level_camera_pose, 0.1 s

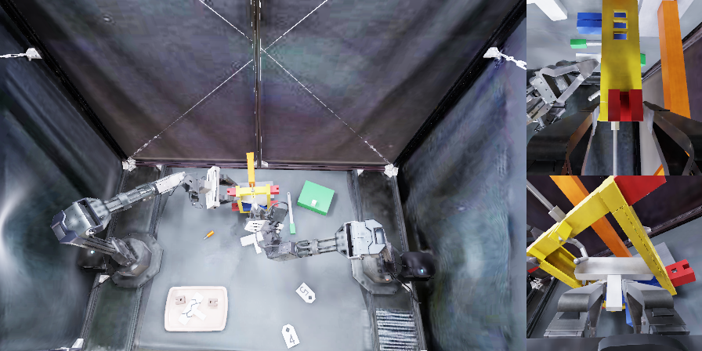R -27 1115 428, -29 34 90, 84 54 6, 18. L -97 1038 460, 77 64 5, -6 0 100, 42. Camera 1236, 0 89 45, 100 0 0
R493779357471534590584554506018 L476760365577564505494500600042

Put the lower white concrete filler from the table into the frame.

R492781356474536590587549506000 L476760365577564505494500600000
